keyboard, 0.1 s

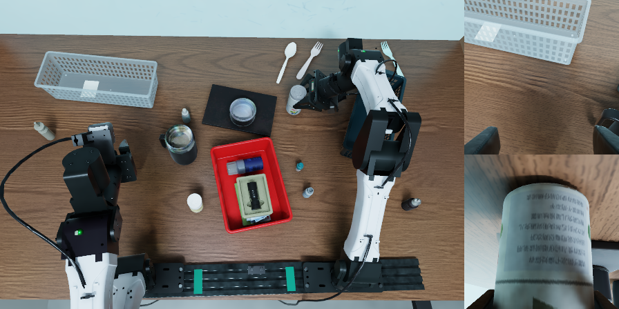R 210 829 495, -67 74 7, -10 1 -100, 46. L -248 650 264, -15 53 83, 99 1 17, 50. Camera 891, 2 93 36, 100 -2 0

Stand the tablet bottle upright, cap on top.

R> x7 L> x1
